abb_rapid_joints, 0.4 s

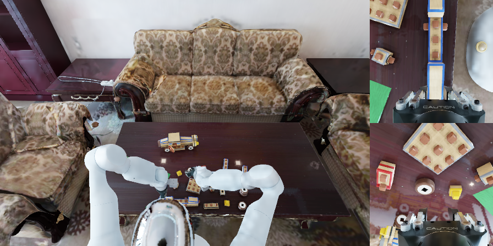R joints 30 61 -96 91 -69 3 -27, 614 -31 96, 61 34 -72, -48 88 0, 43. L joints -57 -78 125 -103 -86 27 14, 406 113 78, 0 -1 -100, -100 -4 0, 31. Camera -81 -59 1262, 70 4 -71, 3 -100 -3
T_ROB_R: MoveAbsJ [30.2,60.8,-96.4,90.8,-68.9,3.2,-26.6], vmax, fine, tool0;
T_ROB_R: g_MoveTo 42.7;
T_ROB_L: MoveAbsJ [-57.5,-78.1,124.9,-102.5,-85.9,27.2,14.5], vmax, fine, tool0;
T_ROB_L: g_MoveTo 31.2;

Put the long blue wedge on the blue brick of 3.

T_ROB_R: g_MoveTo 43.4;
T_ROB_L: MoveAbsJ [-56.9,-78.1,125.1,-102.4,-85.8,26.9,14.0], vmax, fine, tool0;
T_ROB_L: g_MoveTo 0.0;
